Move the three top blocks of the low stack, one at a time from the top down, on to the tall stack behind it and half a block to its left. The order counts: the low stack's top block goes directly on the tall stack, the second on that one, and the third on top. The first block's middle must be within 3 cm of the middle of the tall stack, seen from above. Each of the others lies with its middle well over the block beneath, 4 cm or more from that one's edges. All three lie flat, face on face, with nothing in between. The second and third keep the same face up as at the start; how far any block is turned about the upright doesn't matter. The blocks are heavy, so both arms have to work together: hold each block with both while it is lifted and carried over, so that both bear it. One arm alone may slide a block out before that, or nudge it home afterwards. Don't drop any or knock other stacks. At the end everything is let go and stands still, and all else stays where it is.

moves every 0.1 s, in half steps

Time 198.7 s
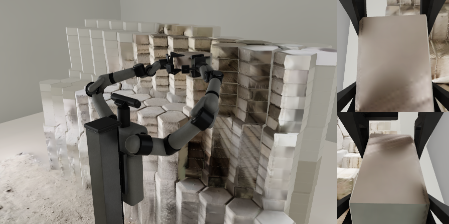C520 R533584675460499592496400497074e537620555 L525584684598494519505600507075e397622672

R509456495e510462494 L501476504e498464510
R509454495e510460494 L501474504e498462510
R510448497e510452494 L502468506e498454513
R510456497e512462492 L502476506e498462513
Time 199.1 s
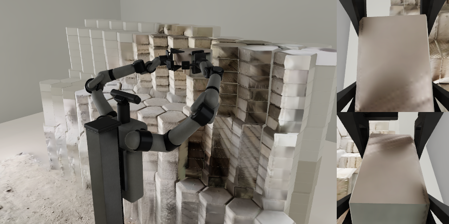C520 R533579675460499592496400497074e537615555 L525579684598494519505600507075e397617672

R509456495e510462494 L502476506e498464513
R510456497e510460494 L502476506e498462513
R510448497e513452494 L502468506e498454513
R512454495e513462494 L502474506e498462513
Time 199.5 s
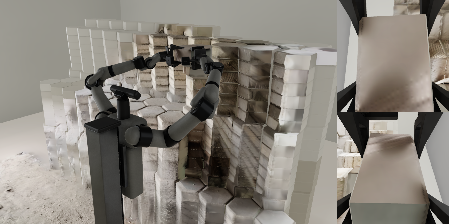C520 R533573675460499592496400497074e537609555 L525573684598494519505600507075e397611671

R509454495e512462492 L501474504e498462513
R509454495e510460494 L502474506e498460513
R510450497e510452494 L502470506e498454510
R510446497e510450494 L502466506e498452513
